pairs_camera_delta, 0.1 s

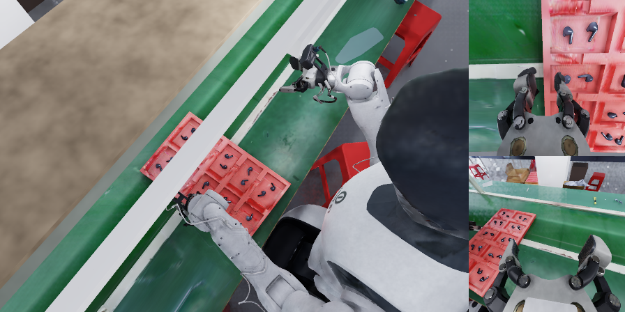R 168 -278 938, -91 -19 37, 32 -88 35, 120. L -173 168 994, -42 5 91, 58 -76 31, 33. Camera 1044, 0 -37 -93

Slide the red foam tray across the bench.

L: position x=+2 y=+7 z=+15 rotation rx=-0.2 ry=+0.3 rz=-0.2 grip=-1
